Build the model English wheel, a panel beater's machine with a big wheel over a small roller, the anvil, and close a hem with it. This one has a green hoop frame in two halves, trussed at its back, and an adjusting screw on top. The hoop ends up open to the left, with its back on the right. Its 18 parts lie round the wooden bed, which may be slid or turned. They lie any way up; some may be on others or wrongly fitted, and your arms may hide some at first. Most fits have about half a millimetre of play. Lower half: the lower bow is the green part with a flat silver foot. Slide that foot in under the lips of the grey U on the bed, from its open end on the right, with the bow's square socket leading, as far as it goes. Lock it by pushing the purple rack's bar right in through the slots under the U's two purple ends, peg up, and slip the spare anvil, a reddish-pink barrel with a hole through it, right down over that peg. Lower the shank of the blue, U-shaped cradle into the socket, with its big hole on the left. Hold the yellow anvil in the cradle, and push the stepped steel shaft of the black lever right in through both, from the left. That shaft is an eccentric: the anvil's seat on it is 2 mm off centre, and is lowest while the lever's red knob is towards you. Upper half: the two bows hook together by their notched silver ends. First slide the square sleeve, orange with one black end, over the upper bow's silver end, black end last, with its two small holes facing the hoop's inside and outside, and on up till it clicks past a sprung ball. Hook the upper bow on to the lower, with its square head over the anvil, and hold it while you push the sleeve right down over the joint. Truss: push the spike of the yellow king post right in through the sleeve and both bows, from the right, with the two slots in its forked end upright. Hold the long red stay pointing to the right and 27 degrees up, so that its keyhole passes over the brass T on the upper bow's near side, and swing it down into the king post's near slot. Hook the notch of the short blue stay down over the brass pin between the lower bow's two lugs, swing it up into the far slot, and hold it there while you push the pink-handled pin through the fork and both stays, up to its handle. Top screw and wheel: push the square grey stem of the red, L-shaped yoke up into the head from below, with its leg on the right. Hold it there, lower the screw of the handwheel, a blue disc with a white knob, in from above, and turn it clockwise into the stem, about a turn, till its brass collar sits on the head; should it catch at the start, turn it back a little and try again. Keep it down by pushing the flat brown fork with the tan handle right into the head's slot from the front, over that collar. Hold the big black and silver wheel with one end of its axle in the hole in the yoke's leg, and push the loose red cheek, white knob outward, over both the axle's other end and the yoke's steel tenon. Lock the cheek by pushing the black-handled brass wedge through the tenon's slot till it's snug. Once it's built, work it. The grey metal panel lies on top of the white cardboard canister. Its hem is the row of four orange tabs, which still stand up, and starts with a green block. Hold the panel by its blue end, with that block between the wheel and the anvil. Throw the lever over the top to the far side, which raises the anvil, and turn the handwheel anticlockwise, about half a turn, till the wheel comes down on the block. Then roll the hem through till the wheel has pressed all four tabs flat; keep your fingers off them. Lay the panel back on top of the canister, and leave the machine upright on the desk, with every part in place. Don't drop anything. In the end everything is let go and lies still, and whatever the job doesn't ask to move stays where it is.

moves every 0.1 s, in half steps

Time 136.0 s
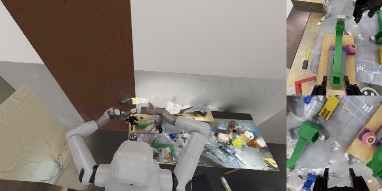C549 R545775382508600500452504588044e587667331 L493770402571570507510500401034e391706338

R600506499508554488500e555520472
R605506490507558486500e556524468
R602506480505558487500e553524467
R592506472503554488500e549522466
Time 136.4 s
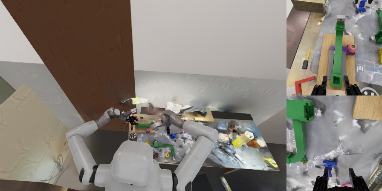C549 R566775380519598500493502600044e598671325 L493770402571570507510500401034e391706338

R581504470503546488500e541520468
R558504473501536493500e530514474
R533504481501522497500e519508483
R511502491500508500500e508504492
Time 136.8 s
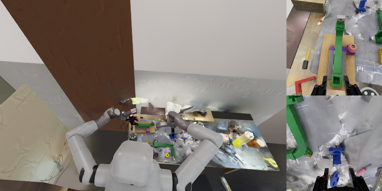C549 R577776376524597497515500599044e603674320 L493770402571570507510500401034e391706338

R500502496
hold
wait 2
R501510497499500498492
R503518497499498498492
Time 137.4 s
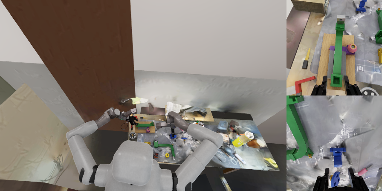C549 R577777375524597496515500599040e603674320 L493770402571570507510500401034e391706338

R504524498499498498495
R506524499
R508524499
R508524499
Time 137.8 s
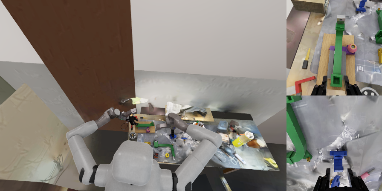C549 R578781375524597496514500599037e603677321 L493770402571570507510500401034e391706338

R508524499e506526499
R508524499e508526499
R504518498498502501491
R504508500500500500491
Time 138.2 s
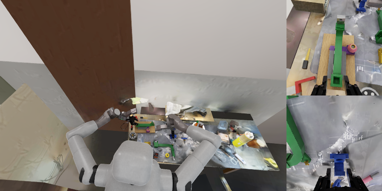C549 R579785375524597496514501599032e604680321 L493770402571570507510500401034e391706338

R502502504500500500486
R501502502500500500490
R501502502500500500482
R500500500500500500486
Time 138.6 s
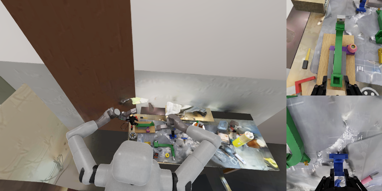C549 R579785375524597496514501599020e604680321 L493770402571570507510500401034e391706338

R500500500502500499489
R501500502502500499489
R501500502500500500489
R501496502
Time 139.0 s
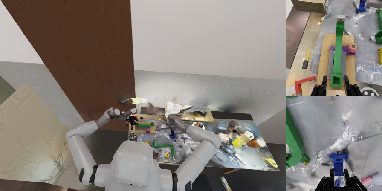C549 R579785375524597496514501599020e604680321 L493770402571570507510500401034e391706338

R501492502
R501476502
R501460502
R502454504
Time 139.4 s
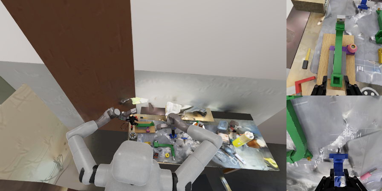C549 R579780375524597495514501599020e604678320 L493770402571570507510500401034e391706338

R502454506
R503454503
R503454503
R502454504
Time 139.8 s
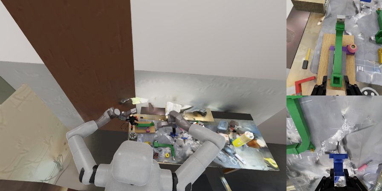C549 R579772374524597495514501599020e605673318 L493770402571570507510500401034e391706338

R502454506
R502472506
R503488503
hold
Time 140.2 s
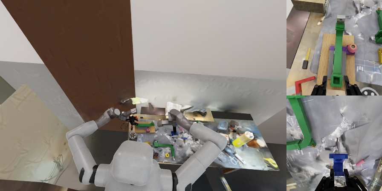C549 R579767375524597496514501599020e605671317 L493770402571570507510500401034e391705338

hold
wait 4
L471502497499502503500e486488493
L403506487496504506500e457464470
L349506477494506507500e435448449
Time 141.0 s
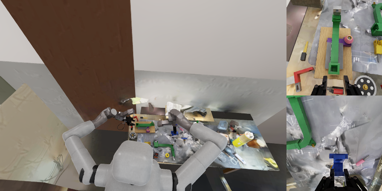C549 R579767375524597496514501599020e605671317 L482771399570572503507498400034e387702335

L365504479495504504500e445456452
L435502491e474480474
L484500498
hold
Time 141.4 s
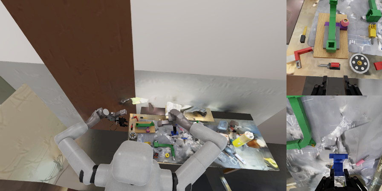C549 R579767375524597496514501599020e605671317 L469772397569573501506496400034e381697330

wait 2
R475502507499496507490e493504509
R406500520493490525490e478510529
R320492531488482549490e458522555
R256476530485476567490e444536567
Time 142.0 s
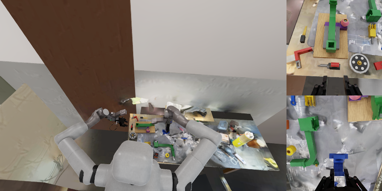C549 R553765379499600491503509599020e600673323 L469771397569573501506496400034e381697330

R238458518484474574490e439544565
R268448506485478567490e443544555
R348460500489486546490e460534534
R436484499495496519490e482516514
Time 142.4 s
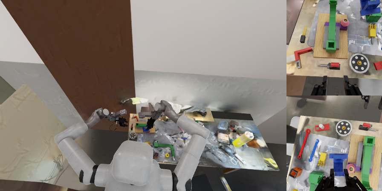C549 R515756380463591480485516598020e591680333 L469771397569573501506496400034e381697330

R487498501
hold
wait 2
R483506512503500507490e495514504
R451520543509504522490e490548513
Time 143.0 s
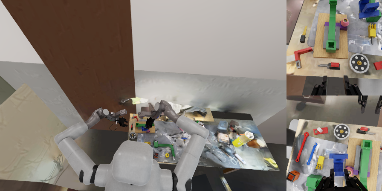C549 R511757382458589482485513598020e590684333 L469771397569573501506496400034e381697330

R419538576514512538490e481588517
R411550588513520547490e475610513
R431552577508522544490e477606503
R460540550504518529490e484576498
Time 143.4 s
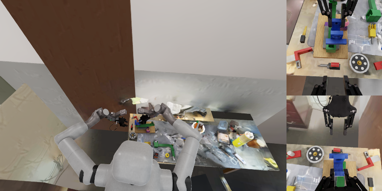C549 R497765399433575497496500600020e586700335 L469771397569573501506496400034e381697330

R484520520500508511490e492536497
R493504503
hold
hold
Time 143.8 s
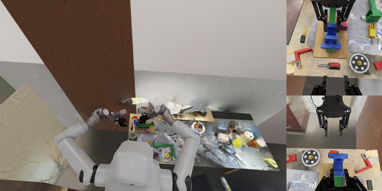C549 R495766400431573498498500600020e585704335 L469771397569573501506496400034e381697330

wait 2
R500502500
R502504499
R502506499
R500508500
R501510502
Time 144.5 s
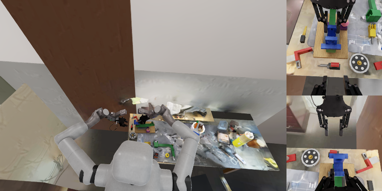C549 R495767400431572498497500600020e585705335 L469771397569573501506496400034e381697330

R500510500
R502510499
R502510499
R500512500
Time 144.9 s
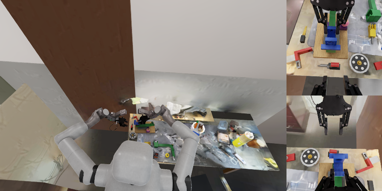C549 R495769400431572498497500600020e585706335 L469771397569573501506496400034e381697330

R500514500
R500510500
R500508500
R500510500
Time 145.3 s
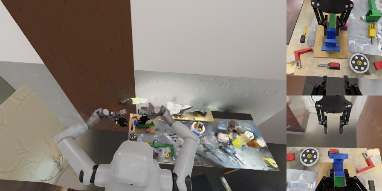C549 R495770400431572498497500600020e585706335 L469771397569573501506496400034e381697330

R500512500
R500508500
R500508500
R500510500
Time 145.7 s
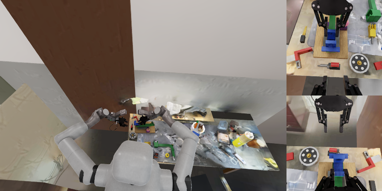C549 R495772400431572498497500600020e584707335 L469771397569573501506496400034e381697330

R502512499
R502508499
R500504500
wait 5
R500500500
hold
hold
hold
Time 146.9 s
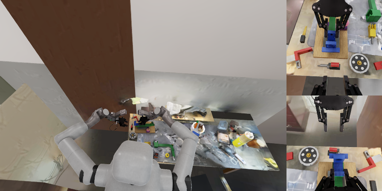C549 R495773400431572498497500600020e584707335 L469771397569573501506496400034e381697330

R500500500500500500514
R500498500
R500498500500500500510
R502496499
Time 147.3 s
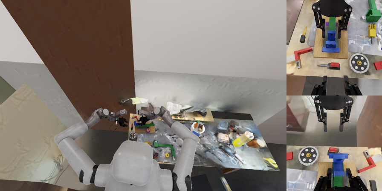C549 R495773400431573498498500600032e584707335 L469771397569573501506496400034e381697330

R502496499
R502496499
R507490501
R513484501
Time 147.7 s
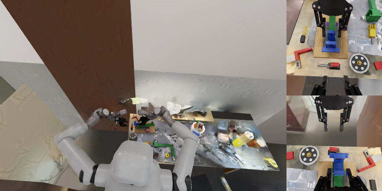C549 R496772400431573498498500600032e585707335 L469771397569573501506496400034e381697330

R520478500
R520474500
R520474502
R519474503
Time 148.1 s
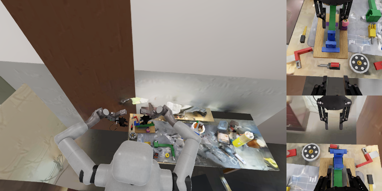C549 R500768400431573498498500600032e588705334 L469771397569573501506496400034e381697330

R512482502
R503490501
R499496498
R500496500
R500496500
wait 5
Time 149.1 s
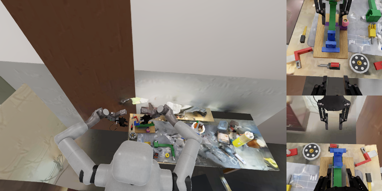C549 R501767400431573498498500600032e588704333 L469771397569573501506496400034e381697329

hold
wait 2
L504496494500488500500
L509494490499476503500
L512486482499470503500
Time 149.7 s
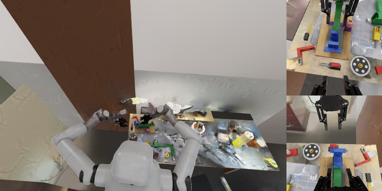C549 R501766401431572498498500600032e588704333 L470771396567574510518496402034e378697327

L515482478499466503500
L515482478498464501500
L517484478498464501500
L515490478497464503500
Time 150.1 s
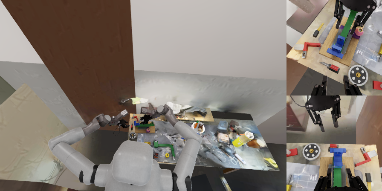C549 R501766401431572498498500600032e588704333 L472767394560575527546496411034e375697321

L517492478497466503500
L516496480499466503500
L514500481499466503500
L516506480499466503500
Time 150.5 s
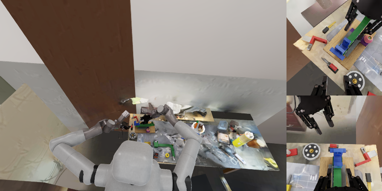C549 R501766401431572498498500600032e588704333 L473767391549576542569497427034e375700321

L518510481499466503500
L518516481496464502500
L518518481496464502500
L519524483498466501500
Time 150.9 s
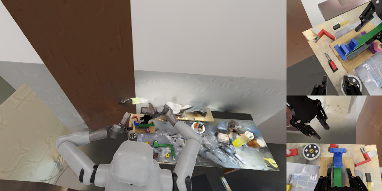C549 R501766401431572498498500600032e588704333 L475770389533578554586498450034e380705327

L520528485498466501500
L515536485497464503500
L513538486497466503500
L511528489496482502500
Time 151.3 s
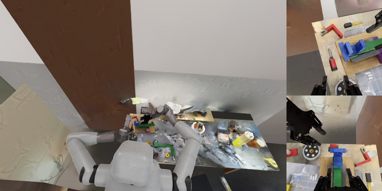C549 R501766401431572498498500600032e588704333 L477775387518578560596499472034e389712334

L508526494496486502500
L502524499498480501500e533502525
L507526495496482502500e536496528
L503518501499484503500
